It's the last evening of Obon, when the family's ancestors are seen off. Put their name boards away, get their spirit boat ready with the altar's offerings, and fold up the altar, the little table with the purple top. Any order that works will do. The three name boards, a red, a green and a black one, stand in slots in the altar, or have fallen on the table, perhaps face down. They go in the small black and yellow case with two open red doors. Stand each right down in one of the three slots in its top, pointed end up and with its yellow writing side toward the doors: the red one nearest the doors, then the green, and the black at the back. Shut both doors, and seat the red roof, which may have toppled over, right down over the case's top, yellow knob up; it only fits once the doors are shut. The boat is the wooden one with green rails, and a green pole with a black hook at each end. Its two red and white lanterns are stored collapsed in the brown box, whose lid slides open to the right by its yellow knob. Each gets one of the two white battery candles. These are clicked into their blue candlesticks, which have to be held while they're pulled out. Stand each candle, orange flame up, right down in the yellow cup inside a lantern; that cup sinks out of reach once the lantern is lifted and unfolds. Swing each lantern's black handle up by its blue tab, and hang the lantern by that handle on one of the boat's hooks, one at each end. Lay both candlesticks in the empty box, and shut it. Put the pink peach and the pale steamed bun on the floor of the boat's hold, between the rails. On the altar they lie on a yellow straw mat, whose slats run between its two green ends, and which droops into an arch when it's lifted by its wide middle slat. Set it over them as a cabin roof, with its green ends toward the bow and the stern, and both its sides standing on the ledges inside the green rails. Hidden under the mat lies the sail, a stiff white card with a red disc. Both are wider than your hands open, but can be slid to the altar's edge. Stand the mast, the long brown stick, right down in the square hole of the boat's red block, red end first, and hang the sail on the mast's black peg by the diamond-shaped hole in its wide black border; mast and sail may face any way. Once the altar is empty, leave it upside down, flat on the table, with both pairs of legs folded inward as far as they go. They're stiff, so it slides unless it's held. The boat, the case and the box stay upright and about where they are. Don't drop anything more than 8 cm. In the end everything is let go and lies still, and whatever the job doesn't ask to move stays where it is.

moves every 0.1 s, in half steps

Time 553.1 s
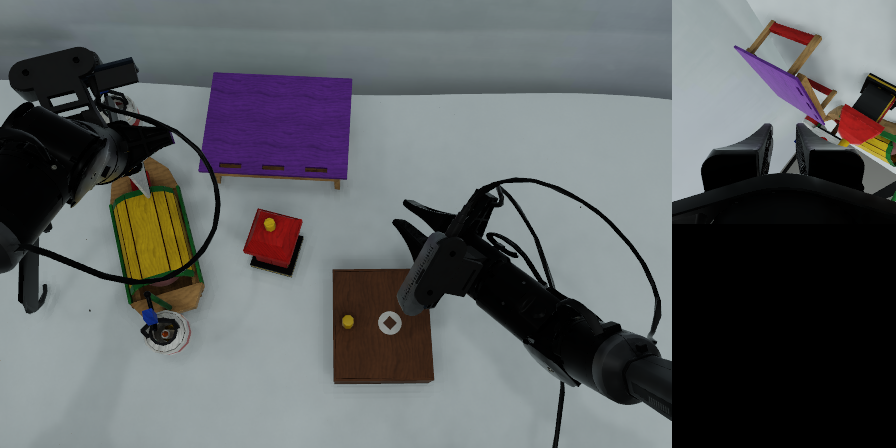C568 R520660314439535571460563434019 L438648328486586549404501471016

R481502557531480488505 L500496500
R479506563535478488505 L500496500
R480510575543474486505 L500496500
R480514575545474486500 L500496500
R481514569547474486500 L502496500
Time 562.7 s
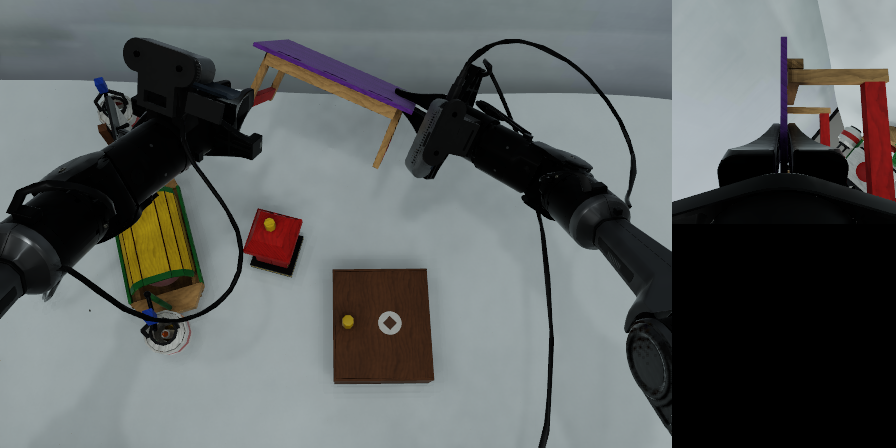C568 R521660353430528566461562432005 L475639343548544576413512548023

R537506476459516524496 L554504491510546492505
R535504474459516524496 L552500489512548493505
R533502472461516524496 L551500485510548494500
R533500470461514524496 L551500481510548494500
R530500468461514524496 L555500479508548494500
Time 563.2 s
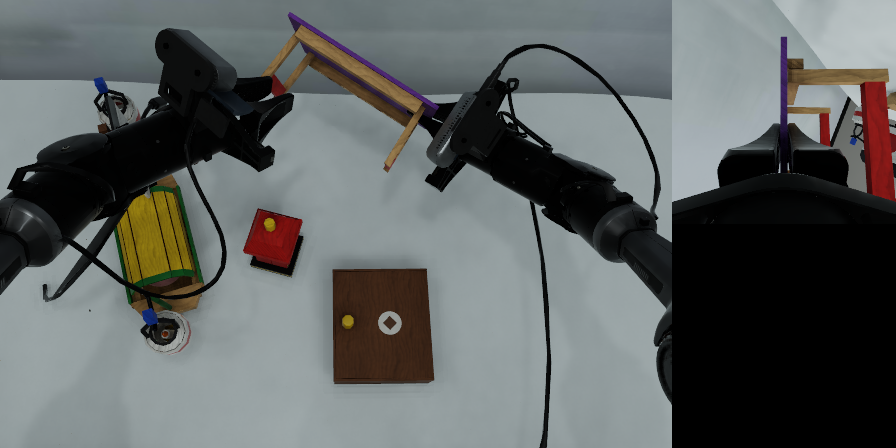C568 R525659348431532565444533424005 L486636340573534559434511574027

R530500466461514526496 L557500477508548496500
R528500465463514526496 L563506485508540498500
R526498463463514526496 L568514491506532498500
R526496461463514526496 L548520496502518500500
R526496459463514528496 L528520497498510500500
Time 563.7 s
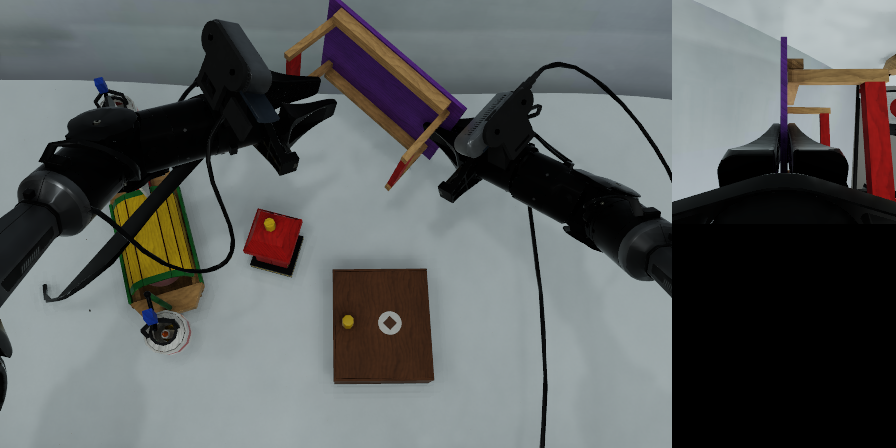C568 R529657341432535564432501427005 L498635338586528543453508588027

R526496457465514528496 L508520500
R526498455465512528496 L500516502
R526498453465512528496 L498518500
R524498453463512528496 L498518500
R523498449463512528496 L498516500
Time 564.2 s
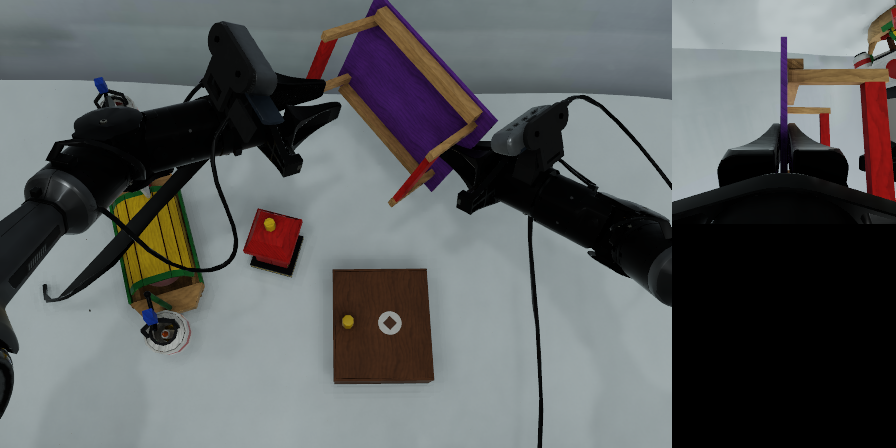C568 R533656334431536563428472437005 L499636338586528542454508588027

R521498447465512526496 L498510500
R521498443465510528496 L498504500
R519498441465510528496
R513496439467506526496
R507496442473502521496
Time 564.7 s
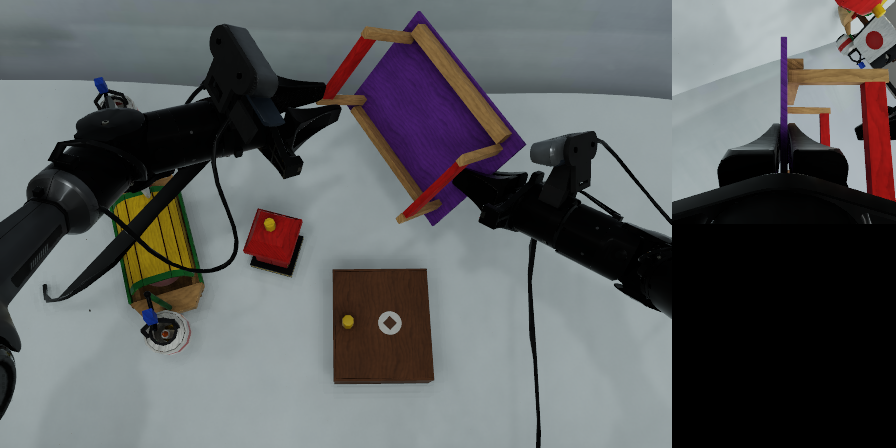C568 R536653323429536560432441456005 L499637338586529541454509589027

R503498446479500517496
R504500460485498511496
R502502466488498509496
R502502470490496506496
R500502470492496504496
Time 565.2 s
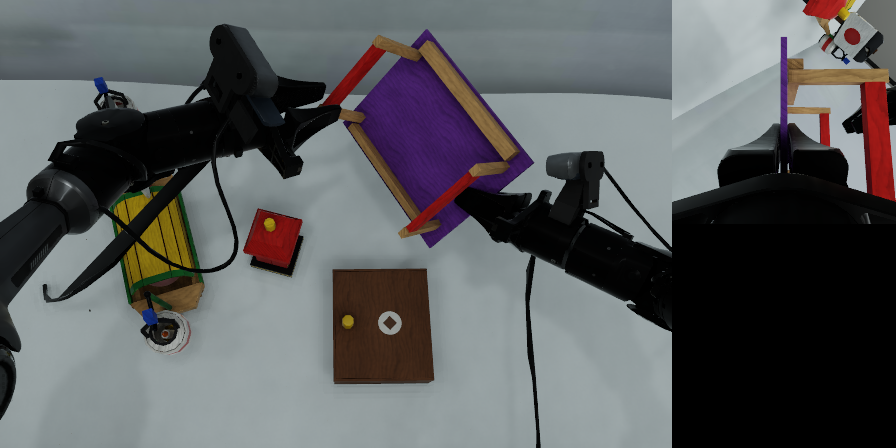C568 R536652316426535557439430463005 L499637338586529541454509589027

R501502472492496502496
R501504472492496502496
R501504472492496504496
R503506474494496502496
R503506480
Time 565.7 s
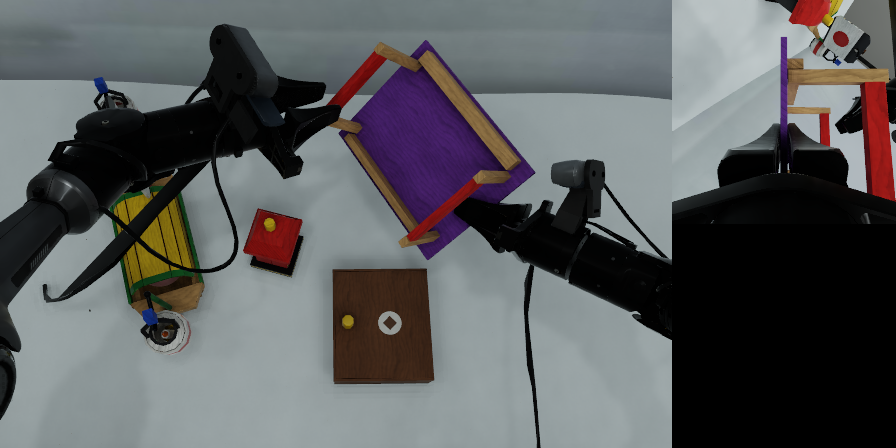C568 R536651313424534555442426467005 L499637338586529541454509589027

R503506486
R503506488
R505508490
R503508490
R503508490
R504506492
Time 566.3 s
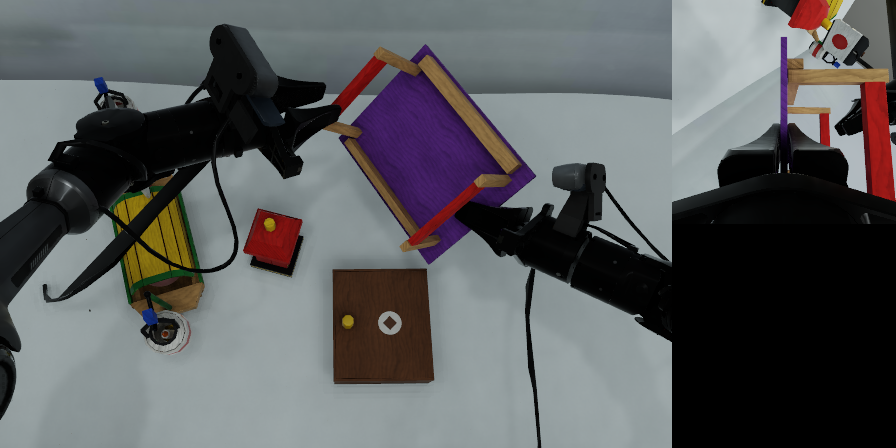C568 R536651312424535555442425467005 L499637338586529541454509589027

R502504494
hold
hold
hold
hold
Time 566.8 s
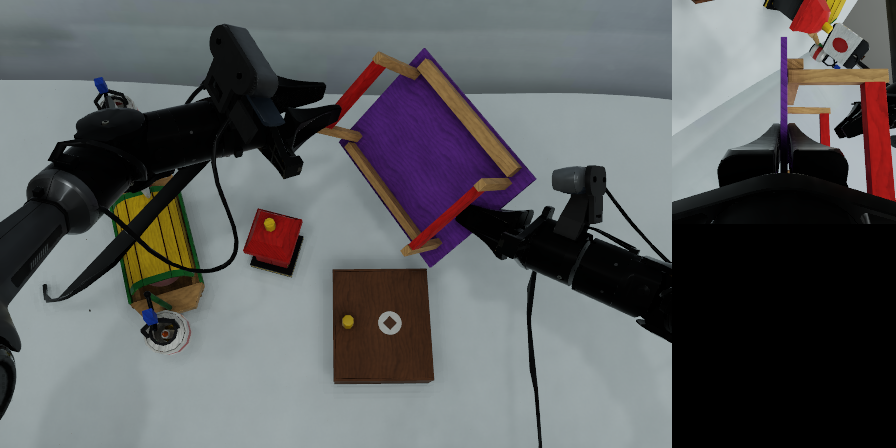C568 R536652311424535554442426466005 L499637338586529541454509589027

hold
L513510513
L523516523498500500500
L527518529
L531516522
L529512519498500502500
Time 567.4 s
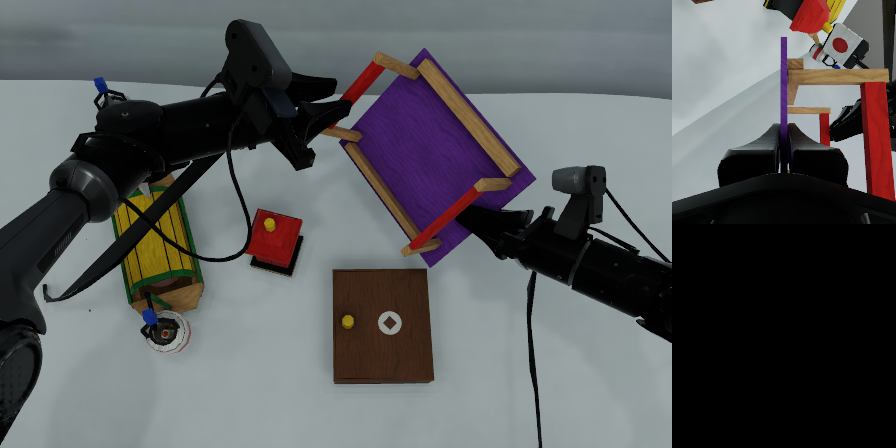C568 R536652311424535554442426466005 L502640341587529541455511589027

L525508517
L521506515
L519506515
L519506513
L515506511
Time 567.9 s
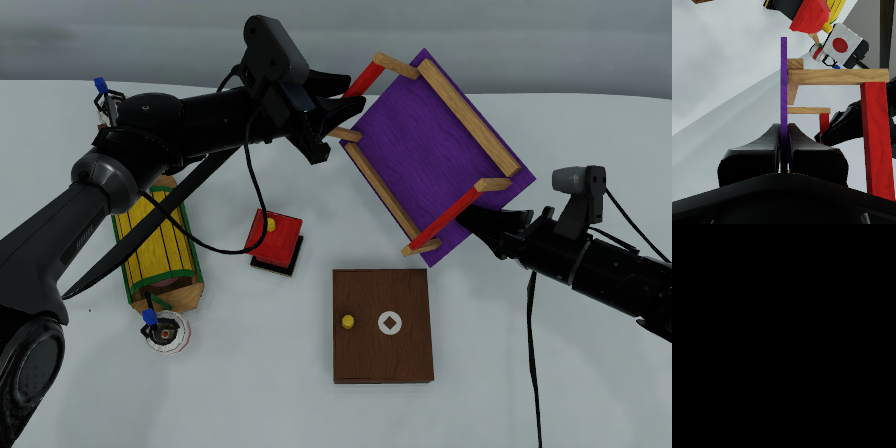C568 R536652311424535554442426466005 L506641343587530540456512589027

L510504507502500500500
L508500506
L506498504502500500473
L508494500502502498473
L506494500502502498487
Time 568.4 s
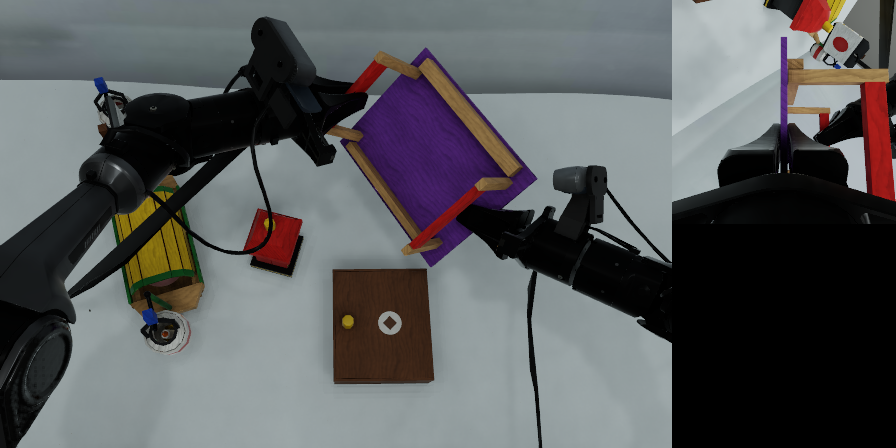C568 R536652311424535554442426466005 L508642343587530538457512589008

L502496504502500500493
L500496506502498500493
L500494506502498500493
L500496506
L500496506
L500496506
L500496504
L500496504
L498496504
L498496504
L498498504
L498498504
hold
R500500500500500500524
R500500500500500500524
R502502500500500500518
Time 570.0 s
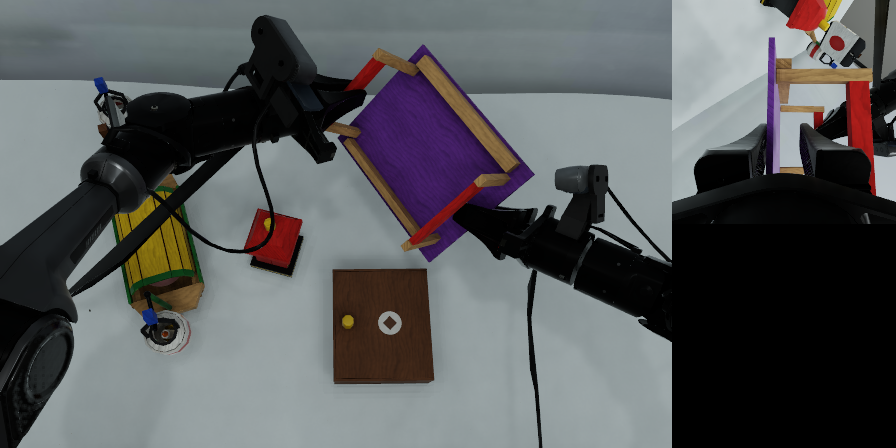C568 R536650311423534554443426465026 L507643344586530540455510589008

R504508502 L504494494
R504508502 L504494494
R502508502 L504494494
R502508502 L504494494
R504508502 L504494494
R504506502 L504494496
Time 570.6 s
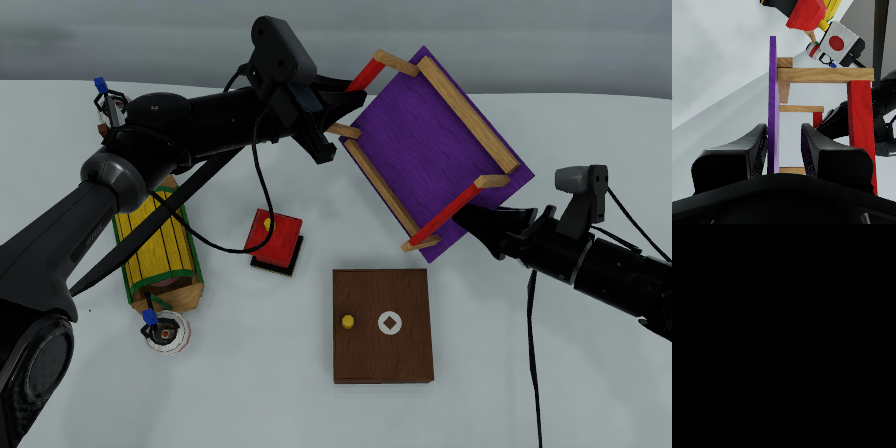C568 R536650311423534554443426464028 L507643344587530540456511589008

R502506502 L502496496
R502506502 L502496498
R502506500
R500502500
hold
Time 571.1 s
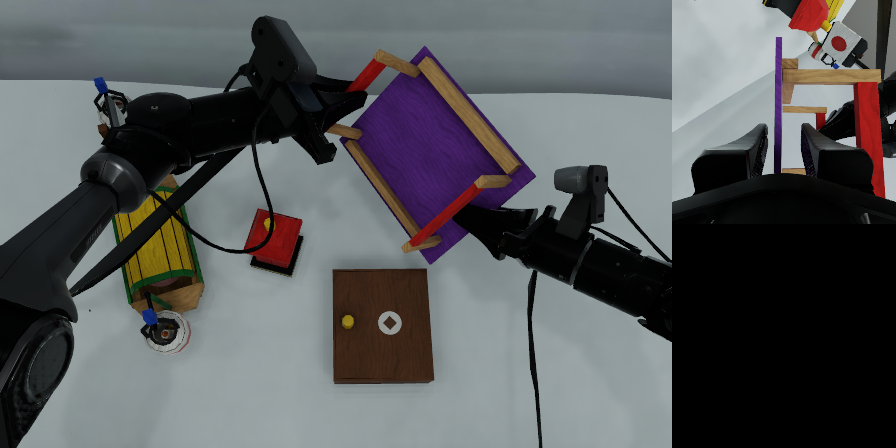C568 R536651311424535554442426465028 L507642344587530539456511589008

hold
R515490487
R533480474500498502500
R548472462
R552466453
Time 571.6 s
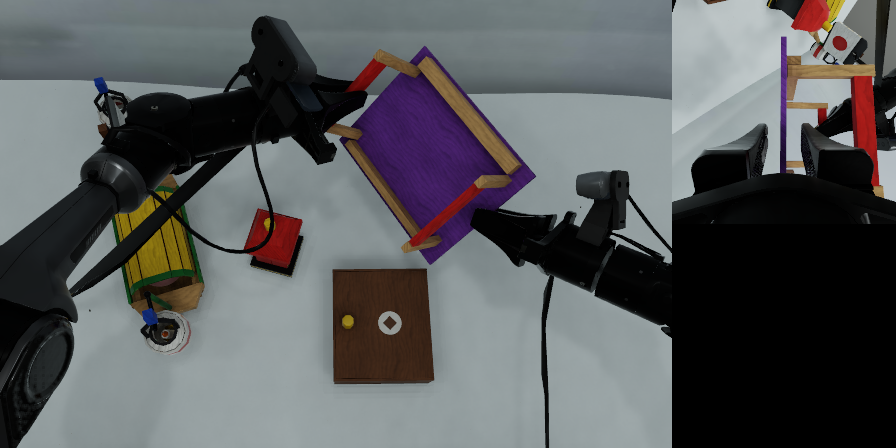C568 R542649308424535555441426466028 L507642344587530539456511589008

R534476464502498502500 L491504518500488500493
R517488479502500500500 L480510539500476500493
R503494490 L471522556500462502493
R500494492 L465536566498454506493
R500494494 L465550562495452510493
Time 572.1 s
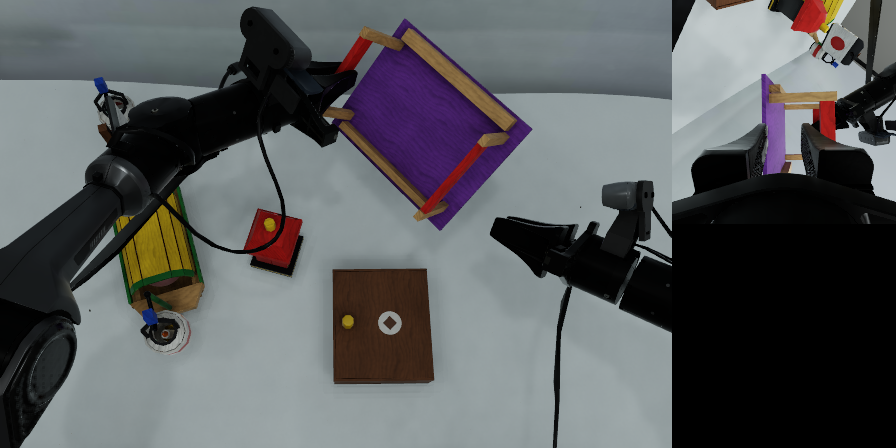C568 R545648306424536555441426467028 L504643352578529555440511579008

R500494494 L467558556493452512493
R500494496 L466564546489452515493
R500494496 L466566542487452515493
R500494496 L462564534483454517493
R500494498 L459562530481456519493
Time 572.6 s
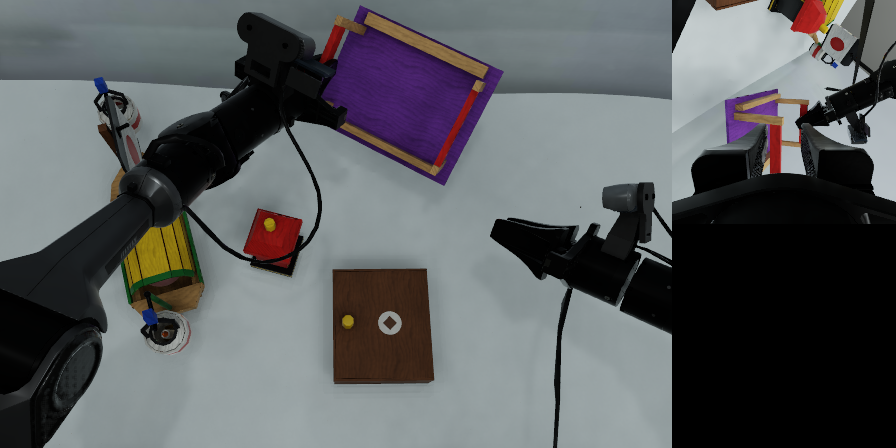C568 R545648305424536555441427466028 L498651360554539575417510555008

R500496498 L457554524479458519493
L457546522477460519493
L455542514473464517493
L452542508469468518493
L446544501463474516493
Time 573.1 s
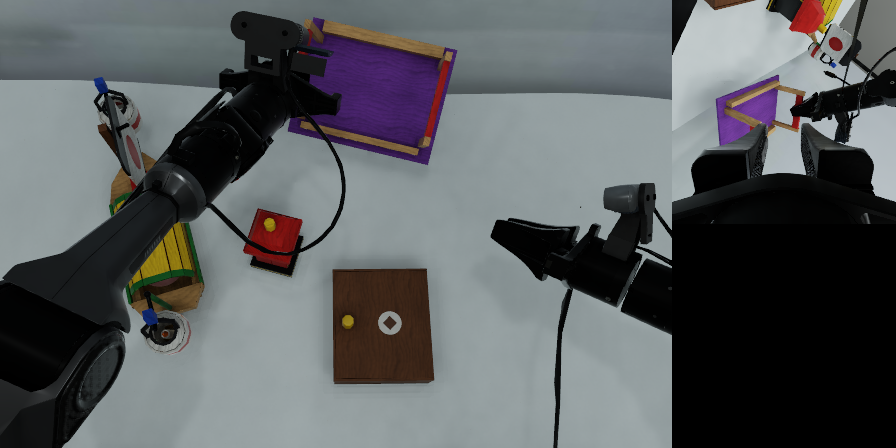C568 R545647305424535555441427465028 L489658363528556578405508529008

L442546495459476512493
L441548487457482512493
L439548483454484510493
L439554481456490508493
L443556479460492506493
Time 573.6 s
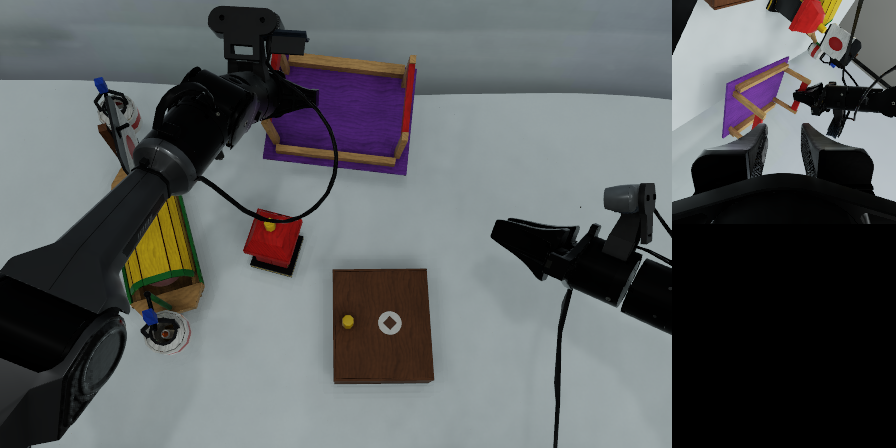C568 R545647305424535555441427466028 L479665360517577561402510514008

L453556480466496504493
L467542488478498503493
L480540493486502505493
L488536497492502504493
L490536499496502504493
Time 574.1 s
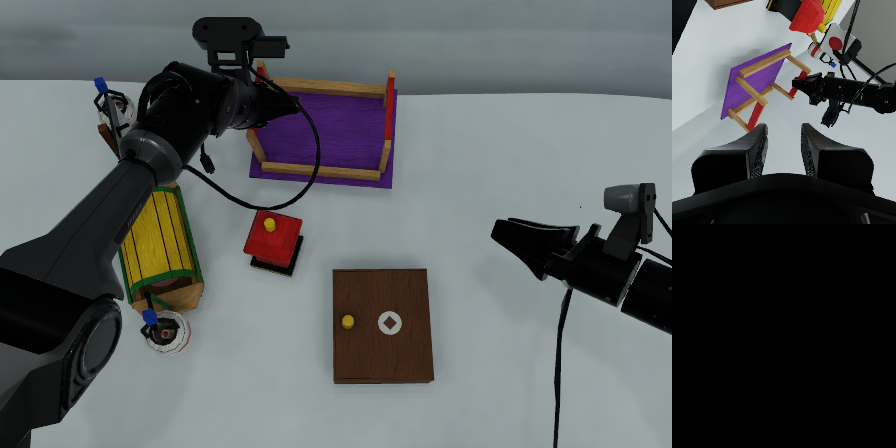C568 R545647305424535555441427466028 L474671358515584552401512510008

L488536499
L488536501
L488538501496502504493
L488538499494502504493
L488536499494502504493
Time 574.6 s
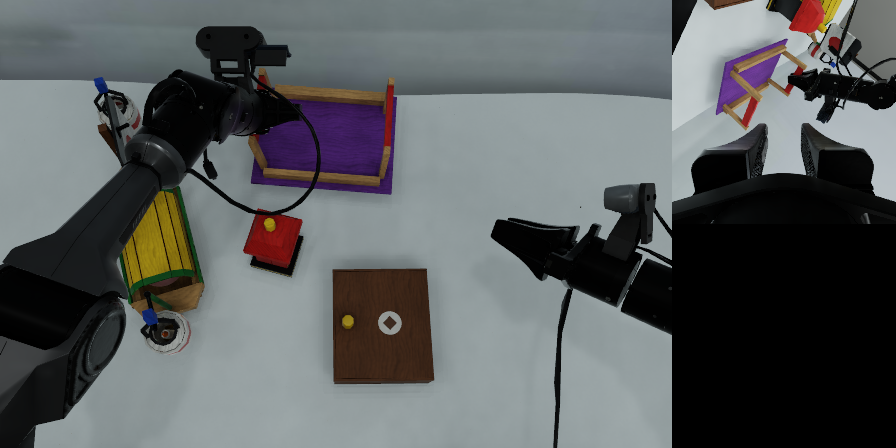C568 R545647305424535555441427466028 L474675358516585551401512510008

L488528499
L488520501
L490514503
L490514501
L490514501
L490514501
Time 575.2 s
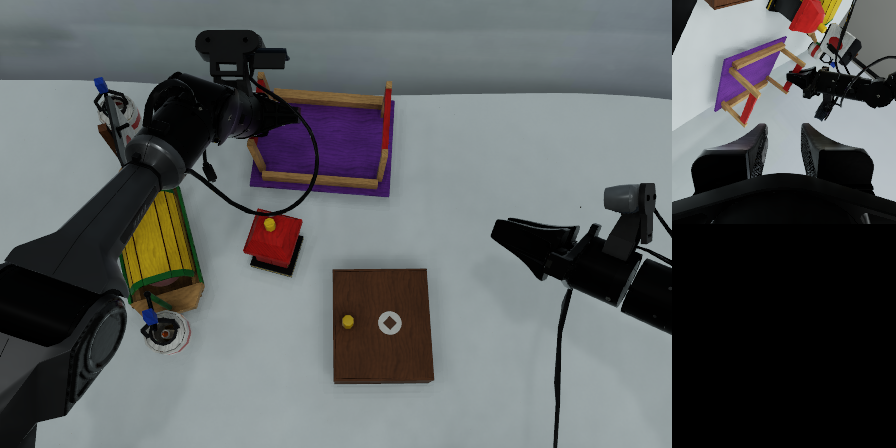C568 R545647305424535555441427466028 L474676358515585550401512510008

L494512500
L494510500
L496504502
hold
hold
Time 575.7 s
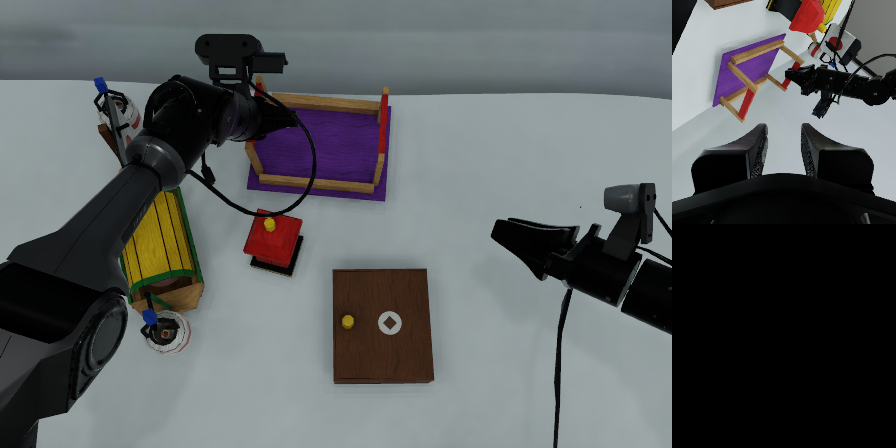C568 R545647305424535555441427466028 L473678358515586549401511511008

hold
hold
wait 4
L502510494
L501518490498502498493
L501524490
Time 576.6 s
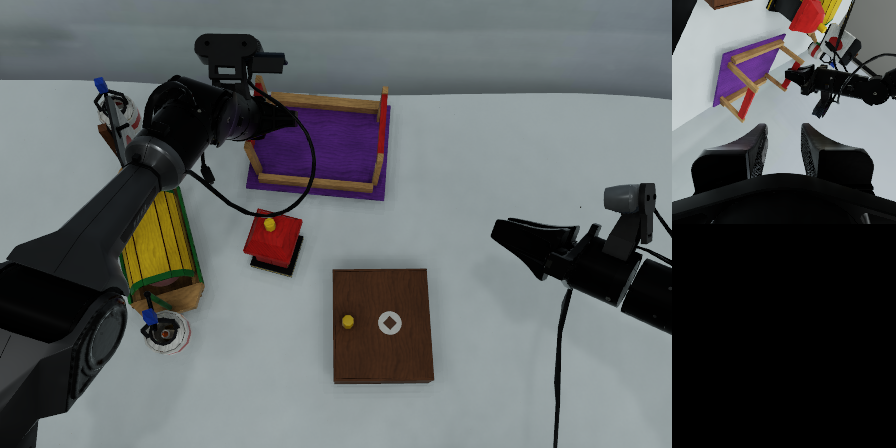C568 R545647305424535555441427466028 L473679357515586549401510511008

L502524492
L504522496
L504524498
L504526496
L504528496
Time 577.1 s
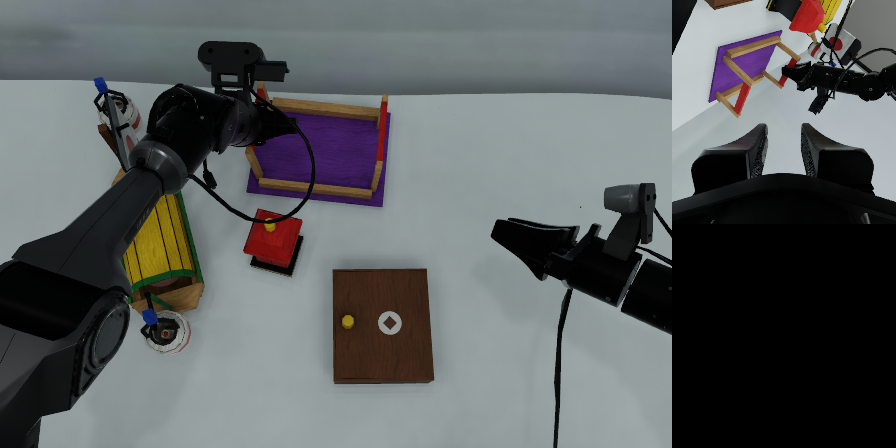C568 R545647305424535555441427466028 L473682357515586549401510512008

L502522494
L502516494
L502514494
L502514494
L502514494
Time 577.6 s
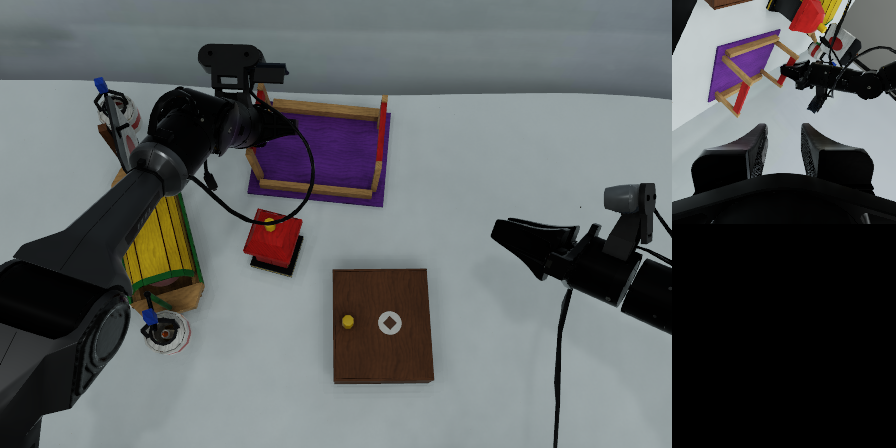C568 R545647305424535555441427466028 L473683357516586549401511512008

L502512494
L502510496
L502508496
L502508496
L502508496
L502506496
L502506496
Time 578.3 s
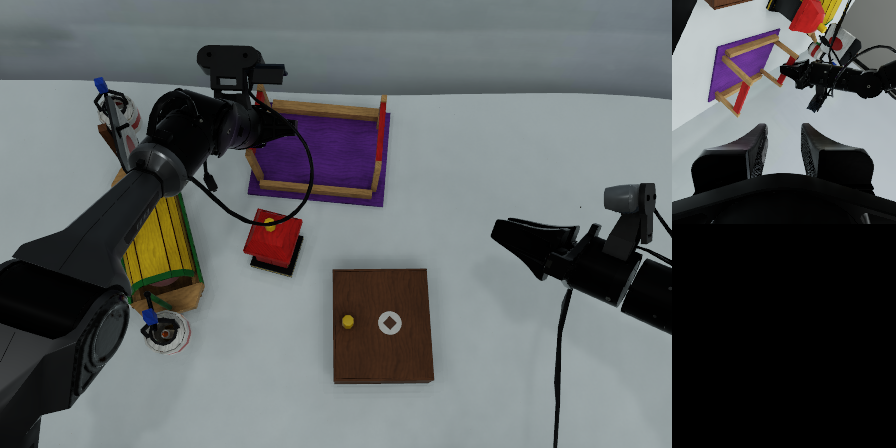C568 R545647305424535555441427466028 L473683357516585550401512512008

L502506496
L502506496
L502506496
L502504498
R487510523505496490500 L502504498
R474522545511492479500 L500506496
R465534566514490469495 L502504496
R462544574516490463495 L502504498
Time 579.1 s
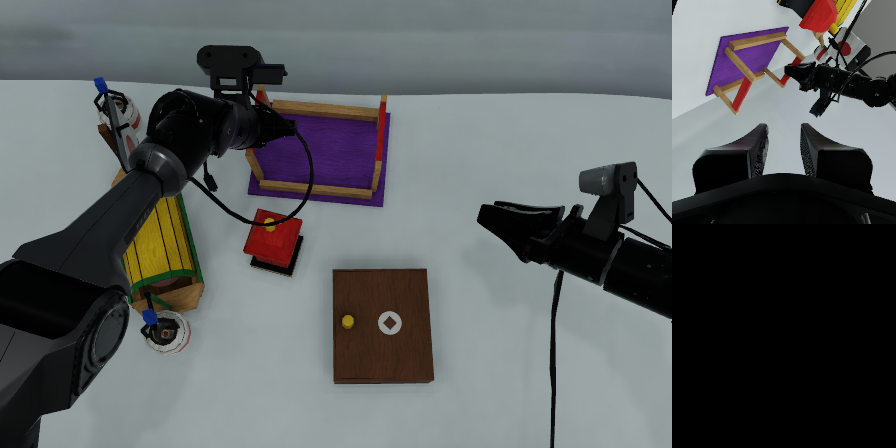C568 R541649312425538554437435459026 L473683357516585550401512512008

R469542564514492467500 L500504498
R467544562514494467492 L500504498
R465546564516494465492 L502504498
R469540558514494469495 L502504498
R467540560516494467492 L500504498
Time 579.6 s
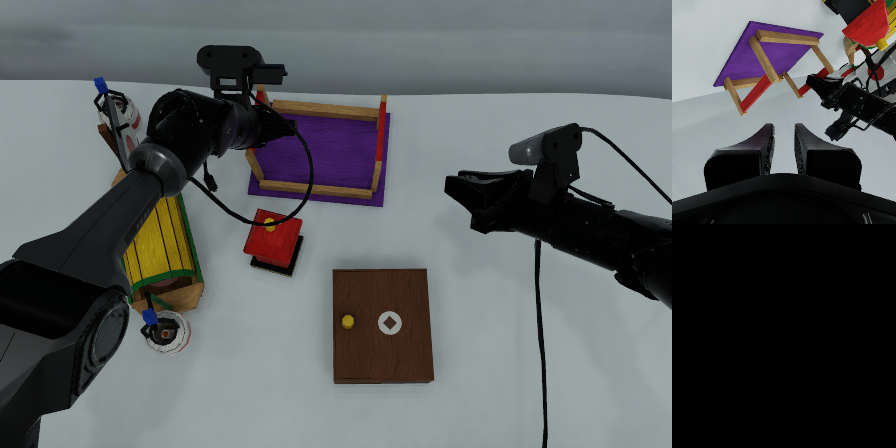C568 R534656324431547555428454449015 L473683357516585550401512512008

R465542566518496465493 L500504498
R469538556516496469500 L500504498
R467540556516496467500 L500504498
R465540562520496465500
R473534551517498471500
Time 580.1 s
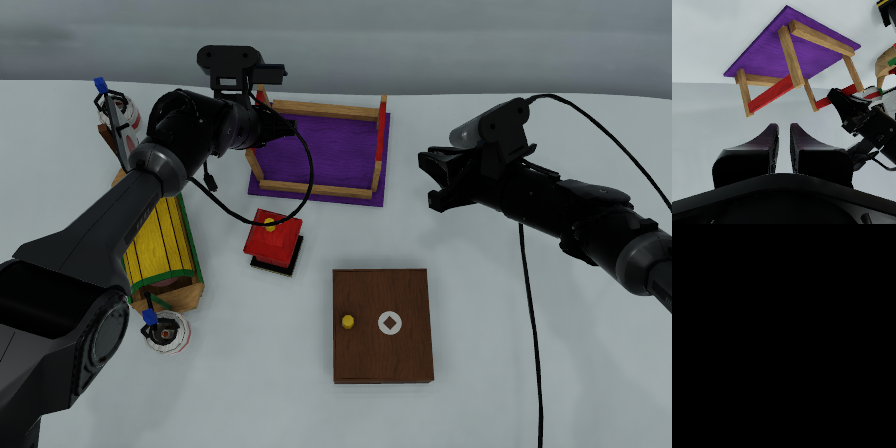C568 R527663335439554558423476441010 L473683357516585550401512512008

R474534545517498471491
R478532541517498475491
R478530541517498475500
R482526531513498479500
R489526523509500486500
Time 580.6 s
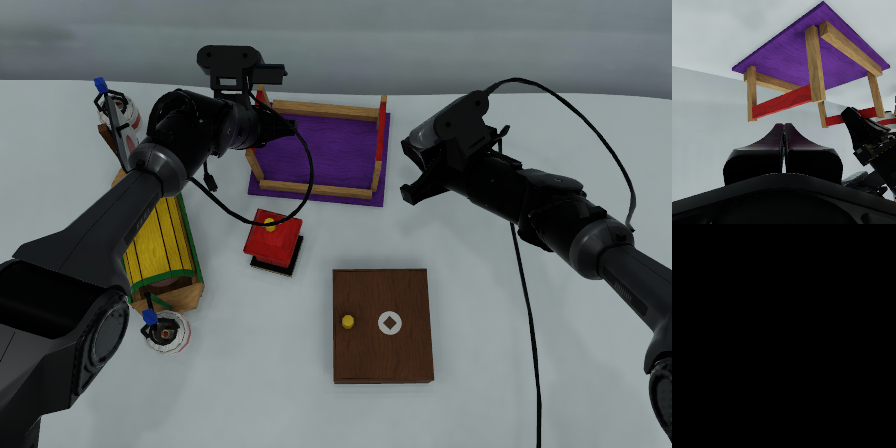C568 R523669341445556562422494437000 L473683357516585550401512512008

R493526516505500490500
R497526512504500492500
R497526510504500492500
R495524510504500494500
R494522508504500494500
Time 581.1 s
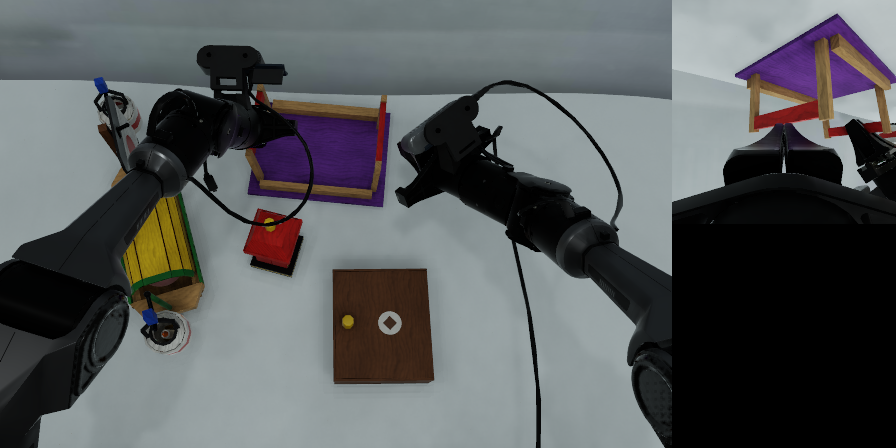C568 R522673343447556563423499436000 L473683357516585550401512512008

R494522508502502494500
R494518506
R494512506
R496508504
R498506504
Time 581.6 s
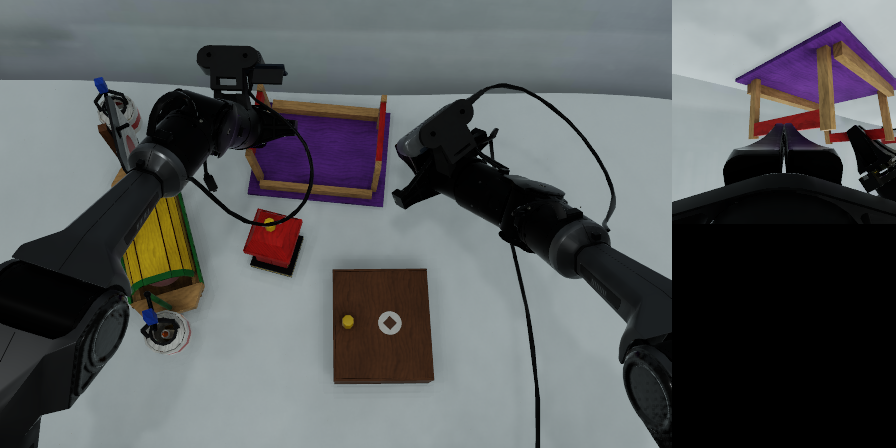C568 R522675343448556564423500437000 L473683357516585550401512512008

R498506504
R498506504
R498506502
R498504502
hold
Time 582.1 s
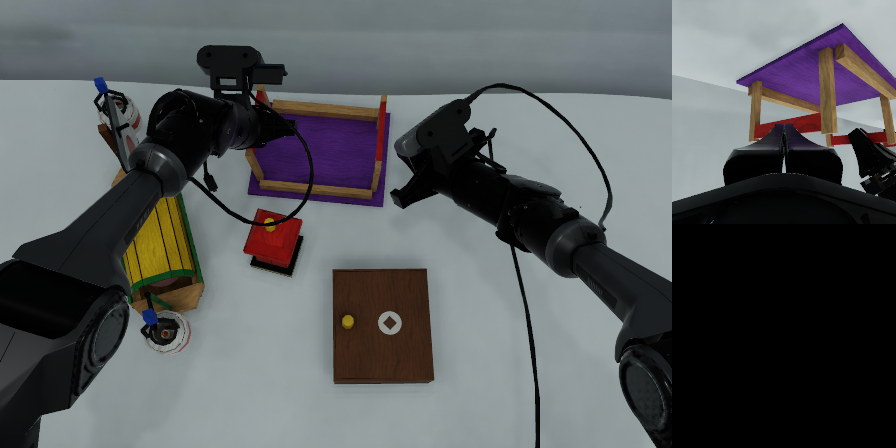C568 R522676344449557564422501437000 L473683357516585550401512512008

hold
hold
hold
R494514500500498502500
R488528501
R480532503
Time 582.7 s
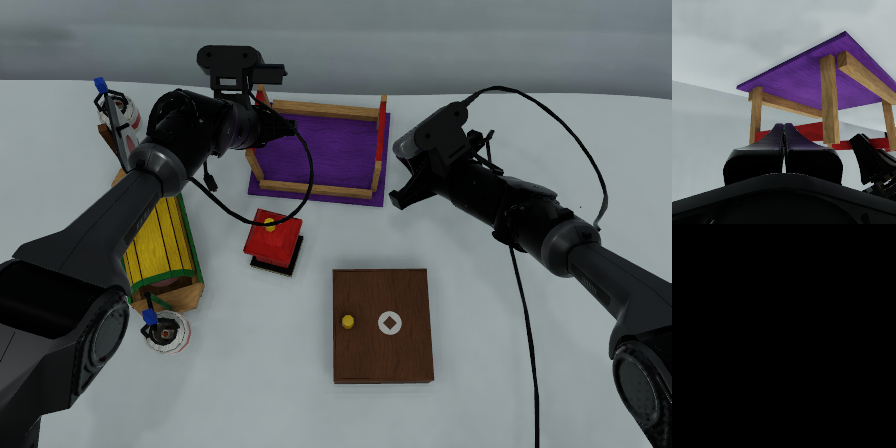C568 R521679344449558564422501437000 L473683357516585550401512512008

R474526503502500500500
R462506504
R456492502502498500500
R452488504
R448486505
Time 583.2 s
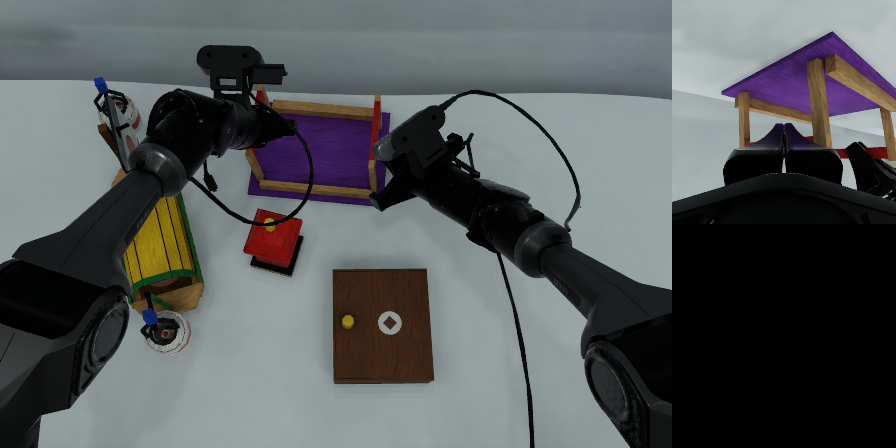C568 R515681345450558564422502438000 L473683357516585550401512512008

R440490503
R436494501
R438502501
R440508501
R444518501500496502500
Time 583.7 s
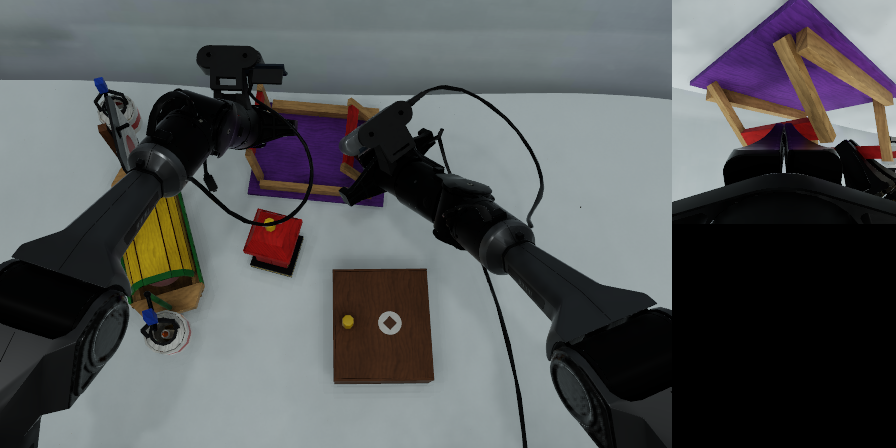C568 R506681347450557565422502438000 L473683357516585550401512512008

R448526501
R456534498
R464542496
R470544496500498504500
R472546493
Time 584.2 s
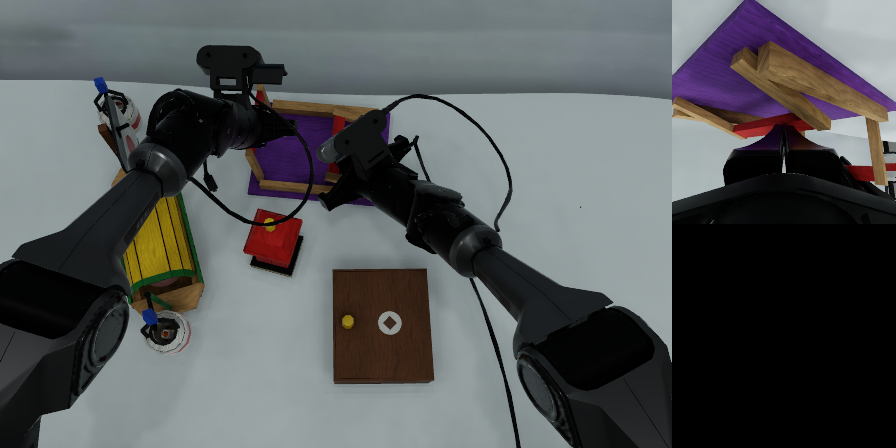C568 R499687348449557565422501437000 L473683357516585550401512512008

R490548493
R504546492
R512540491498498502500
R516534493
R516536491
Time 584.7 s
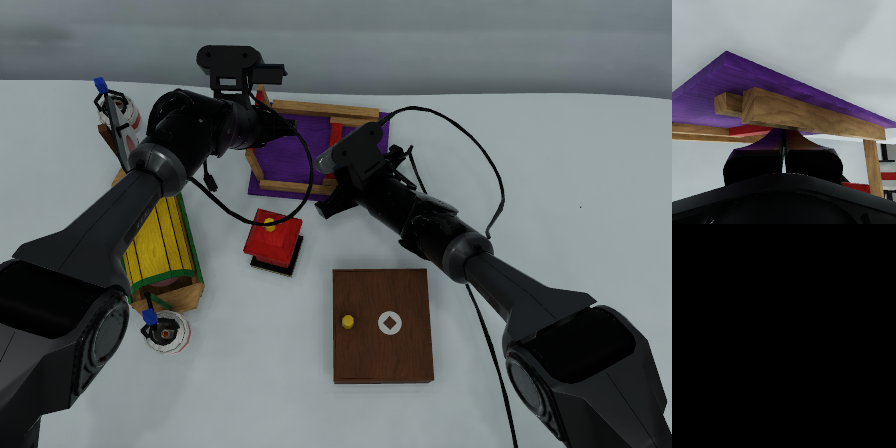C568 R498693348447555565423501437000 L473683357516585550401512512008

R517542489
R519546487
R521550487494502496500
R523556485494502494500
R519552485494502494500
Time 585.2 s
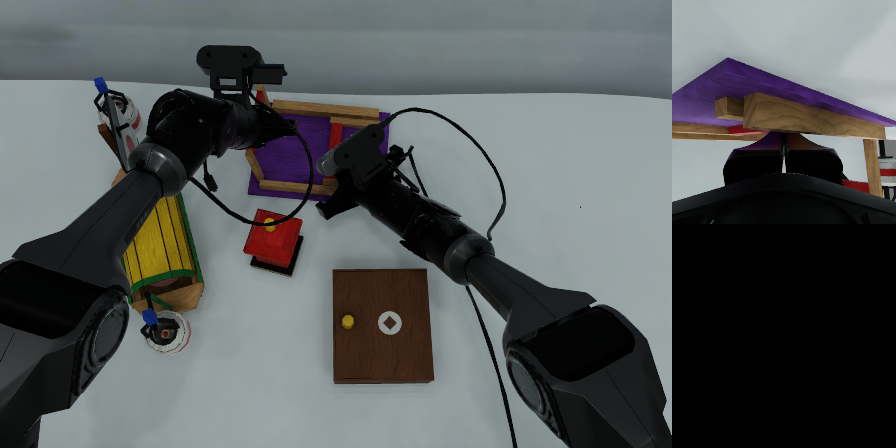C568 R498693348446552566423501436000 L473683357516585550401512512008

R515550485492502492500
R515550485490502493500
R517550485490502493500
R519550487490504493500
R519550487490504493500
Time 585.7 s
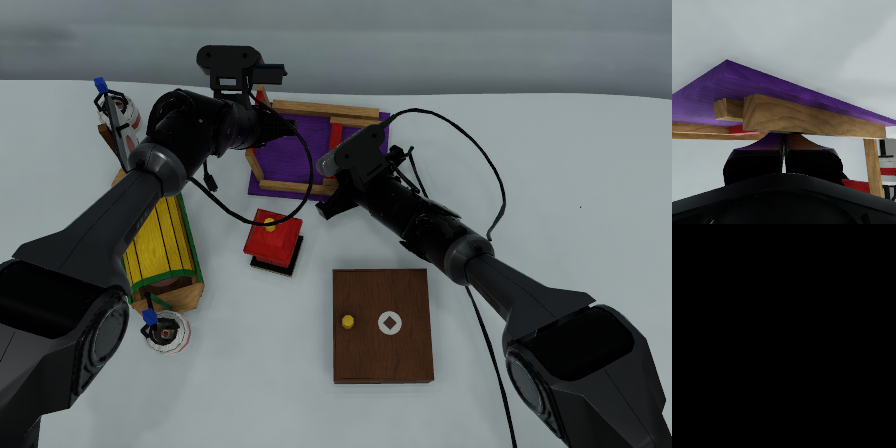C568 R498693348446552566423501436000 L473683357516585550401512512008

R519550487490504493500
R519550487490502491500
R517548487492502492500
R517546487492502492500
R517546487492502492500 L500492500500500500517
R517548487492502492500 L500484500500500500517
R517546485492502492500 L500484500500500500513
R515546485490502493500 L497468510
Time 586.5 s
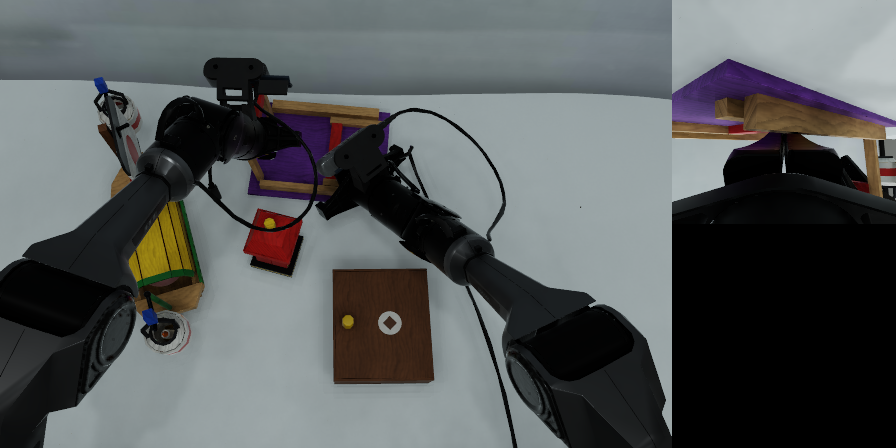C568 R497693348446552566423501436000 L474688354515588545401512511023

R517548485490502493500 L493456520510500499500
R517548485490504493500 L493454522512498499500
R515544485492502494500 L493454522512498499500
R513544485492502492500 L493456522512500499500
R515544485492502492500 L495460520512500499500
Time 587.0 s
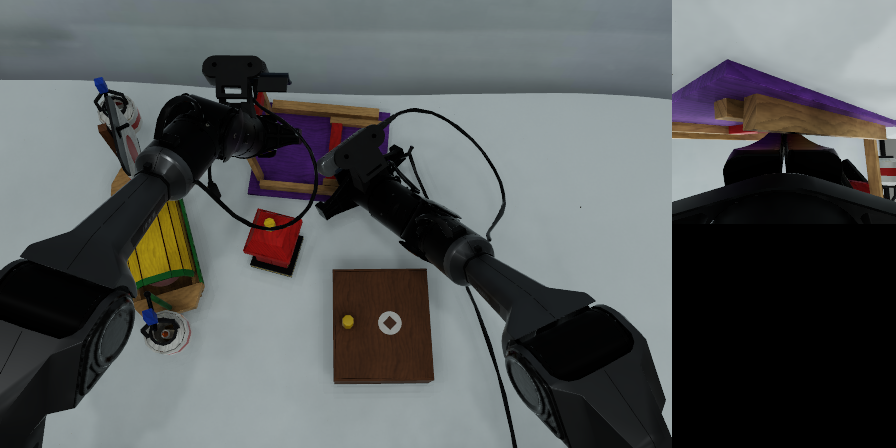C568 R497693348446552566423501436000 L474686355515588545401512510023

R513544485492502494500 L495470516510500499500
R515544485492502494500 L497482512506500500500
R515544485490502495500 L496492506
R513544485490502493500 L498500502
R513544485490502493500
